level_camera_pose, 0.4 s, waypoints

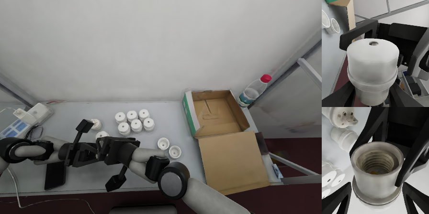R -160 424 131, -77 43 48, -58 -78 -24, 66. L -167 440 88, 99 -4 -11, -7 -95 -30, 39. Camera 579, 3 84 54, 100 -3 0
R460606283423543548442422476066 L458610272599496489493405470039

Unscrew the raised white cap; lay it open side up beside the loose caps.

R460606283423542548442422477026 L458610272599496488493405470000
